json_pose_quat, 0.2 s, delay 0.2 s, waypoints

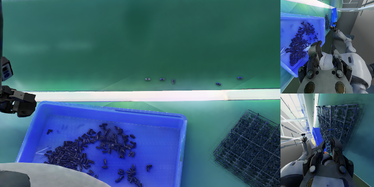R 281 -466 60, 57 67 -48, -30 -37 -88, 17. L 382 184 209, 5 -95 -31, 2 -31 95, 28. Camera -3 -199 858, 53 14 -84, 7 -99 -12
{"right": {"position": [0.281, -0.466, 0.060], "rotation": [0.480, -0.808, 0.290, -0.179], "gripper": 0.017}, "left": {"position": [0.382, 0.184, 0.209], "rotation": [0.588, 0.808, 0.023, 0.015], "gripper": 0.028}}

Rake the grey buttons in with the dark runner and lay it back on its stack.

{"right": {"position": [0.273, -0.487, 0.060], "rotation": [0.422, -0.840, 0.298, -0.162], "gripper": 0.030}, "left": {"rotation": [0.587, 0.809, 0.022, 0.016]}}
